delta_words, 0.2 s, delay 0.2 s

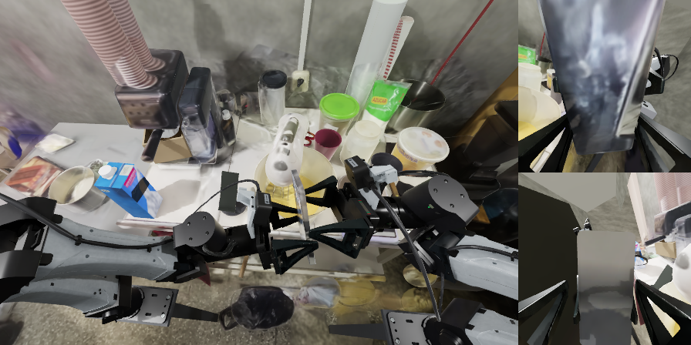R 75 347 163, -99 -11 -3, -7 39 92, 95. L 68 391 151, 98 -13 13, 7 -40 -91, 79. Camera 626, -4 81 59, 100 4 0

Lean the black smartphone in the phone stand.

R right 45 down 12 near 3 tipaway 1 tipright 1 open 1 L left 46 down 13 away 12 tipnear 1 ccw 8 tipleft 5 close 7
